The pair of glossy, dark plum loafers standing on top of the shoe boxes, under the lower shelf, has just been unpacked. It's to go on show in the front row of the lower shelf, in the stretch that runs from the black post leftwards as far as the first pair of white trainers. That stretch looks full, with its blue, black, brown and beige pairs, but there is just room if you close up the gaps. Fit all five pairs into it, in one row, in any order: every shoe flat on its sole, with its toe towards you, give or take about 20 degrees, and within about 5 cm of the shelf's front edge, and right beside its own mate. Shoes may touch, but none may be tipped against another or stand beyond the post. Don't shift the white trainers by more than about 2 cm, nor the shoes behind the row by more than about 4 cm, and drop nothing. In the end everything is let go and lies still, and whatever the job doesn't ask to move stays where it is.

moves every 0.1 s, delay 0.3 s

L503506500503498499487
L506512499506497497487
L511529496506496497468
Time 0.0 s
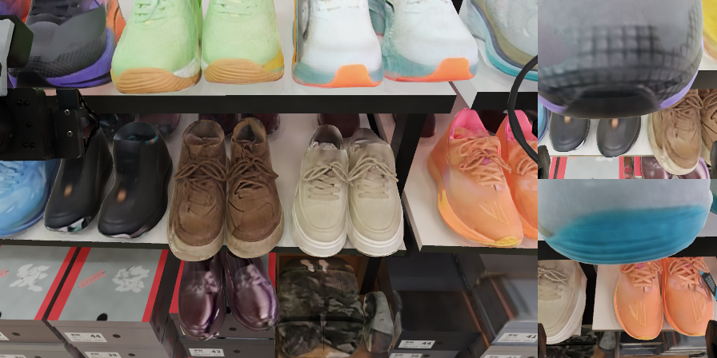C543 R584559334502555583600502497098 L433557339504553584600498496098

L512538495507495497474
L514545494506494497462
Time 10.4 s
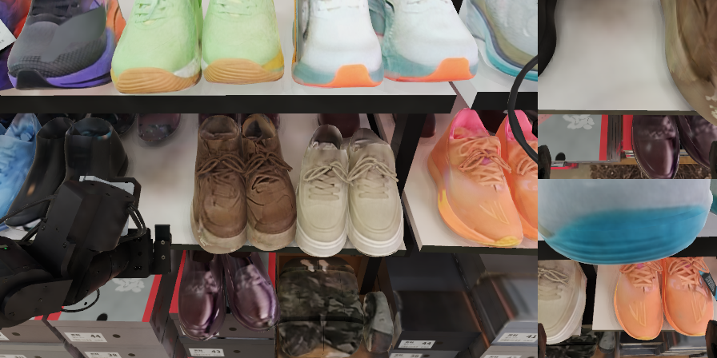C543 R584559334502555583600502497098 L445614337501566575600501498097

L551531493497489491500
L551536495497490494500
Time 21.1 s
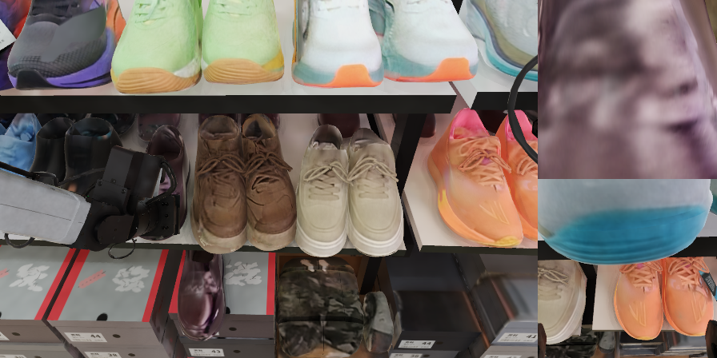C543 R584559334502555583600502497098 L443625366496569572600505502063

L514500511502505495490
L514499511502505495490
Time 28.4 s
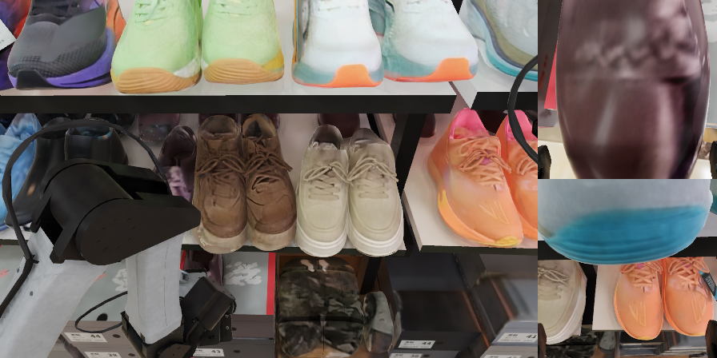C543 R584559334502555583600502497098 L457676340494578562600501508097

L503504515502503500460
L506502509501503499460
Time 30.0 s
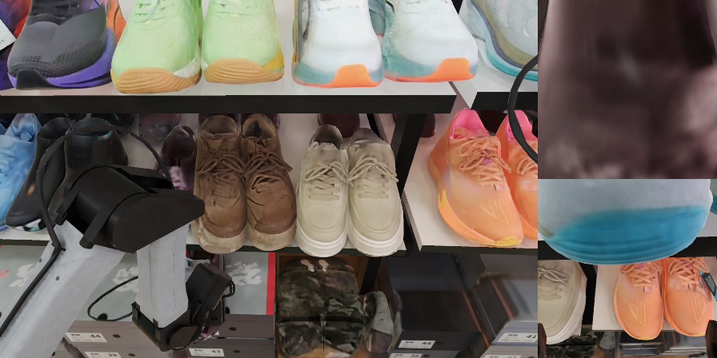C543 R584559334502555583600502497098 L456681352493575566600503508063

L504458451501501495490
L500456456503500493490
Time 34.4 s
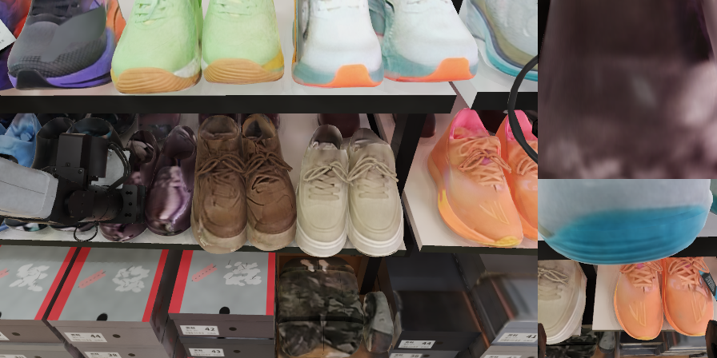C543 R584559334502555583600502497098 L426629374502573568600502496063

L496499481496497500500
L495495466494497501500
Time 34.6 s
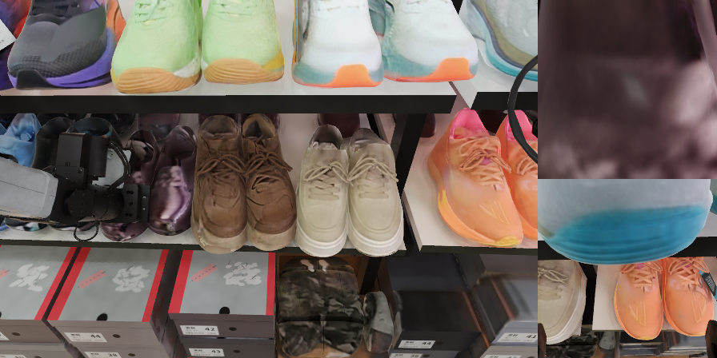C543 R584559334502555583600502497098 L427629374504573568600500494078

L494480445495497501500
L494467431496496501500
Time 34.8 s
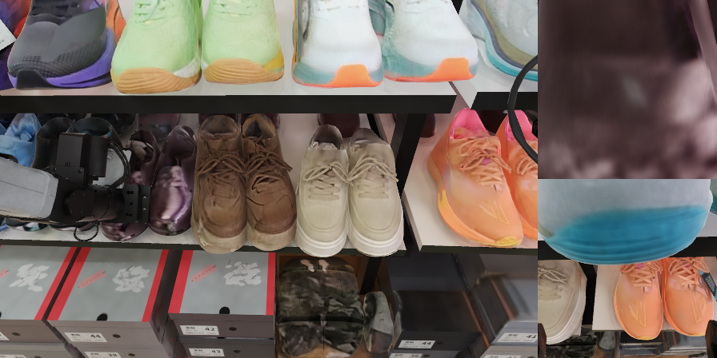C543 R584559334502555583600502497098 L427629374504573568600500494079

L495454432507497500500
L498452436514497499500
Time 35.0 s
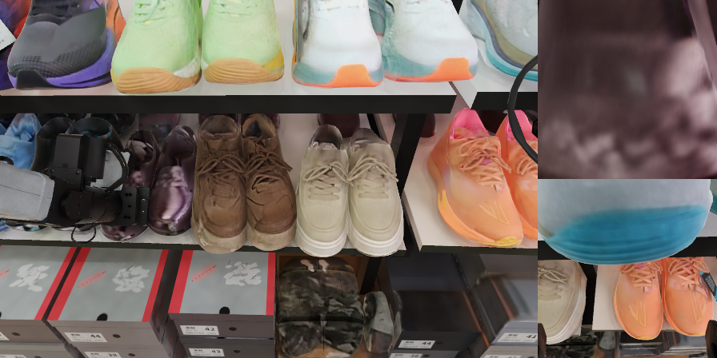C543 R584559334502555583600502497098 L426628370504575566600500494079

L498463449515498498500
L499470466514498497500
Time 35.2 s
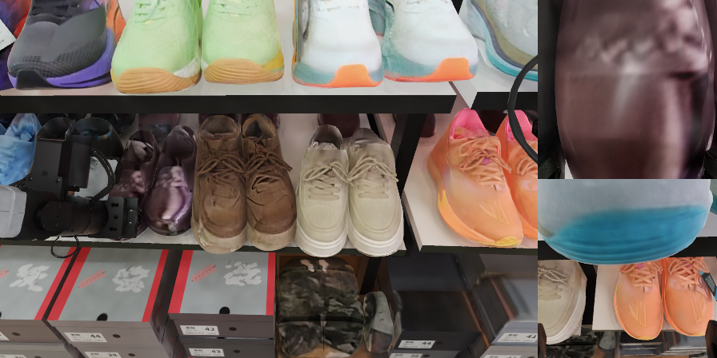C543 R584559334502555583600502497098 L425621359502575567600502495079

L499483484508497497500
L500495491503497498500
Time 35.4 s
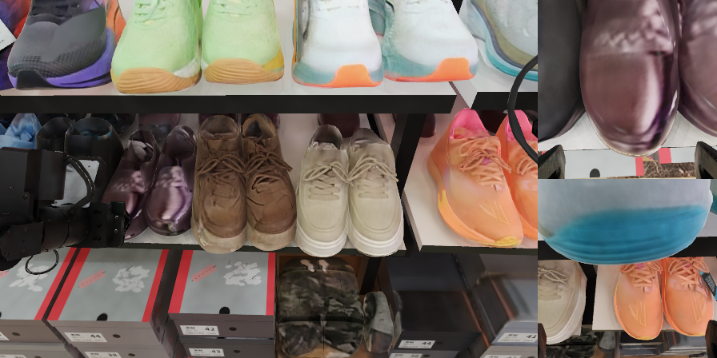C543 R584559334502555583600502497098 L425612350503567574600502495079

L500503494500497498500
L500503495
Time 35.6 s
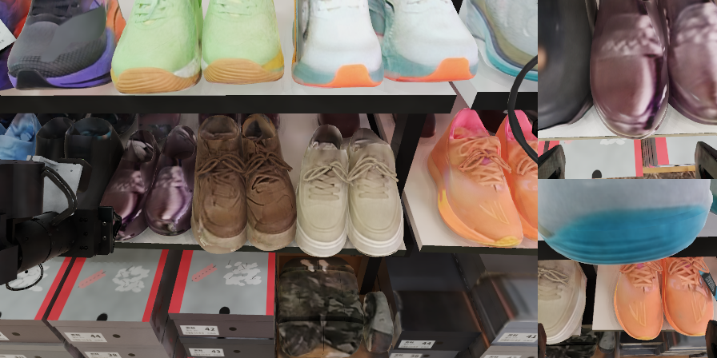C543 R584559334502555583600502497098 L425607345503561579600502495079

L500502495
L500501496
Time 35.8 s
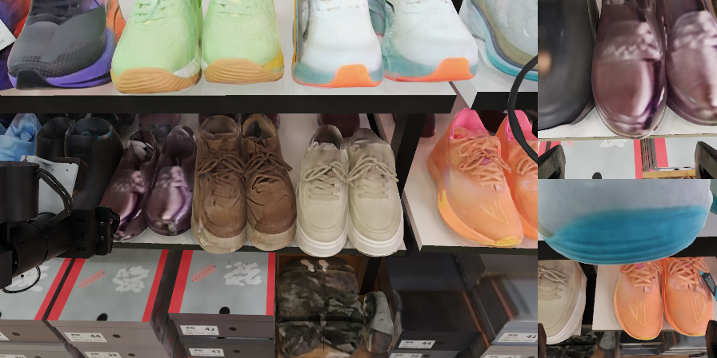C543 R584559334502555583600502497098 L425606345503560580600502495079

L500500497
hold
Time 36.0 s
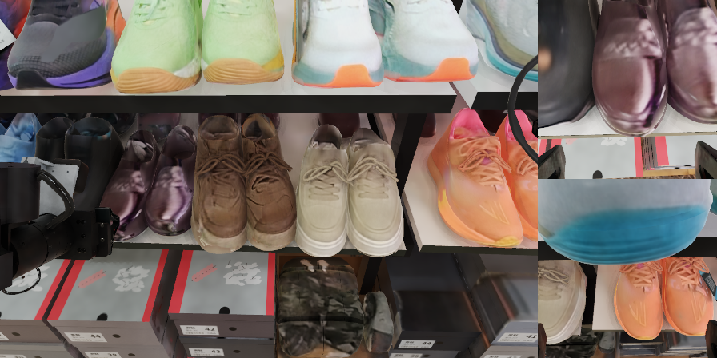C543 R584559334502555583600502497098 L425606344502560580600502495079

hold
hold
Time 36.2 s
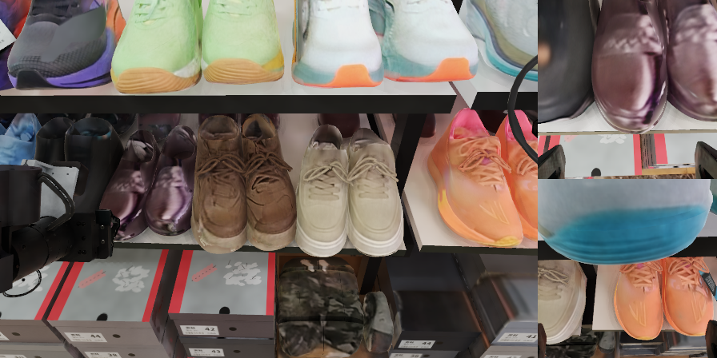C543 R584559334502555583600502497098 L425607344502561580600501496079

hold
hold
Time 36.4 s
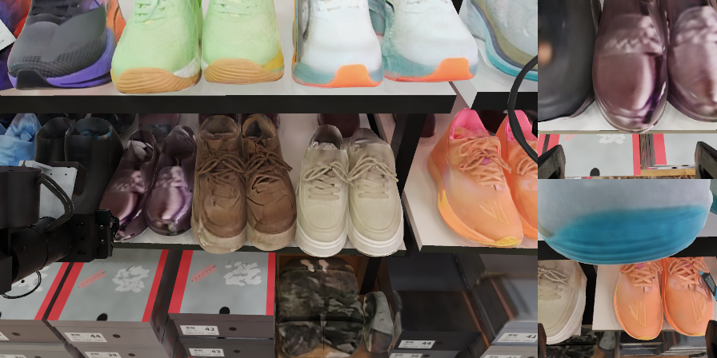C543 R584559334502555583600502497098 L425607343502560580600500497079

hold
hold
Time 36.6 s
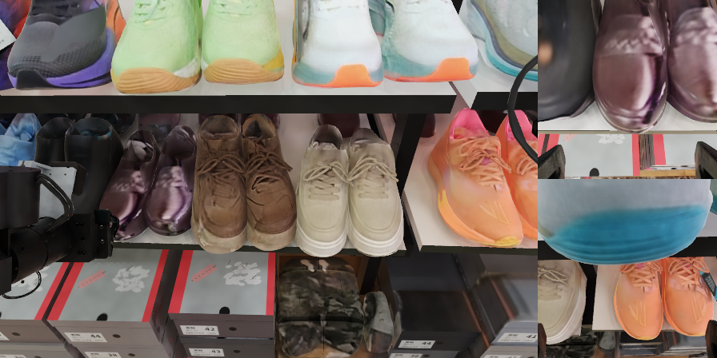C543 R584559334502555583600502497098 L425607343502560580600500498079

hold
hold
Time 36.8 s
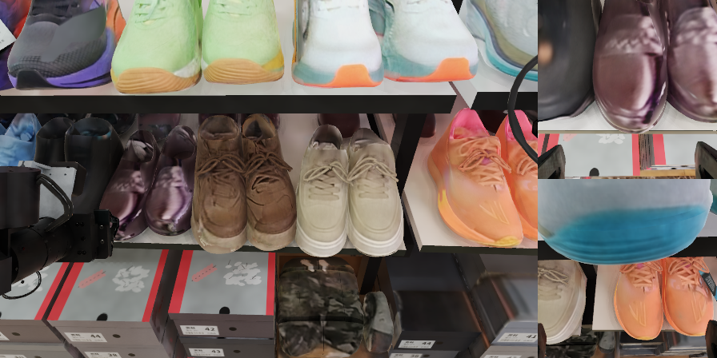C543 R584559334502555583600502497098 L425607343502560580600500498079

hold
hold
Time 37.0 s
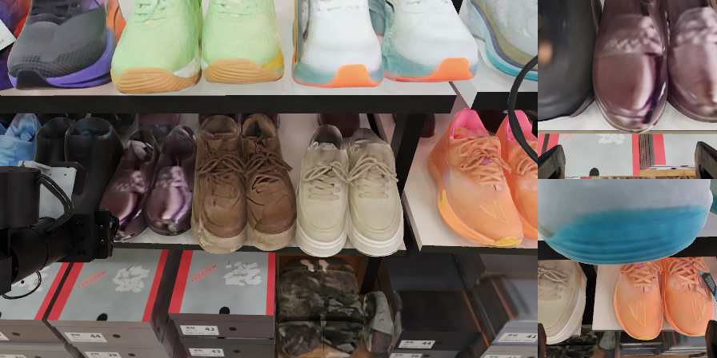C543 R584559334502555583600502497098 L425607343502560580600500498079

hold
hold
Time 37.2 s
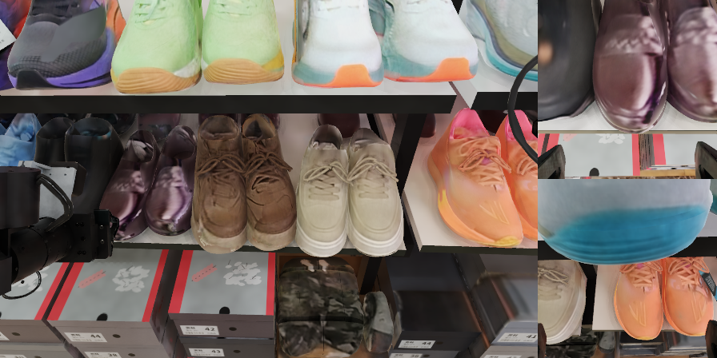C543 R584559334502555583600502497098 L425607343502560580600500498079

hold
hold
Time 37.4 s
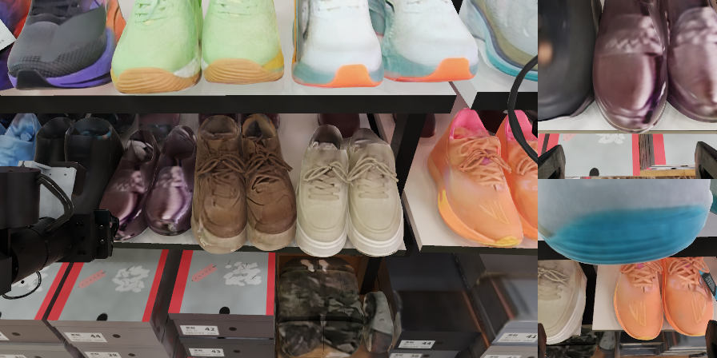C543 R584559334502555583600502497098 L425607343502560580600500498079

done
